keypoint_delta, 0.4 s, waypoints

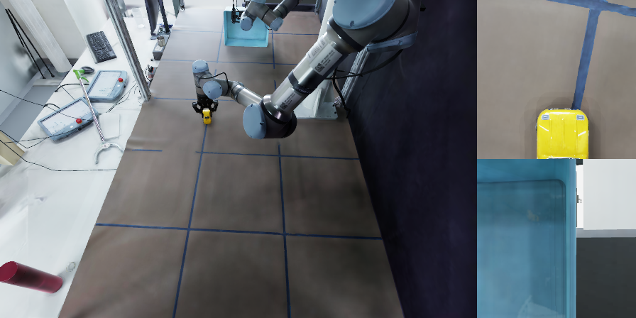R 62 777 1798, 5 17 98, 1 -99 17, 87. L -177 988 1006, 0 100 0, 99 0 13, 44. Camera 1012, 0 81 58, 100 0 0

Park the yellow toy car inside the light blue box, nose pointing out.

R500500500500504499500495501 L501486501463500496542500507
